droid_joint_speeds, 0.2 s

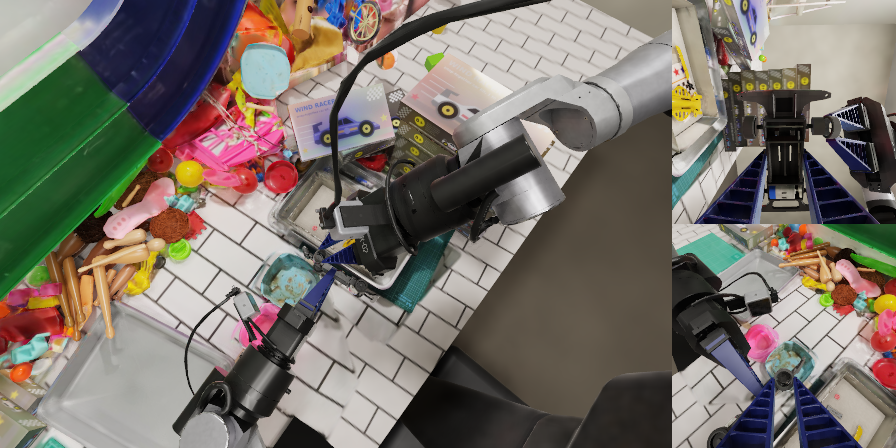R joints -74 -77 72 -125 -67 31 -68, 410 -55 262, 42 64 -65, 83 -56 0, 20. L joints -26 22 -16 -74 117 65 97, 387 -42 212, 17 -99 -1, 0 -1 100, 35. Camera 310 38 771, 22 -26 -94, -76 -66 1

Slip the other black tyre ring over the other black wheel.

[-0.01, 0.05, 0.00, 0.04, 0.01, 0.01, 0.00, 1.00, 0.00, 0.00, 0.00, 0.00, 0.00, 0.00, 0.00, 1.00]
